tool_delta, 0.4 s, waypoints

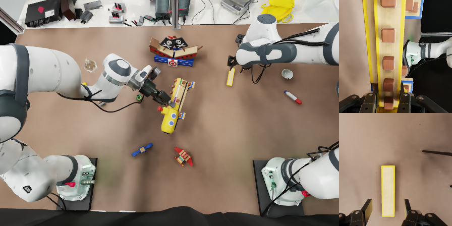R 356 857 548, 0 100 -1, 96 0 -26, 55. L -22 751 289, 78 42 -46, 36 -91 -22, 32. Camera 946, -4 95 32, 100 4 0

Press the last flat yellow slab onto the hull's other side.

R499498530500500500501 L500500500500500500468
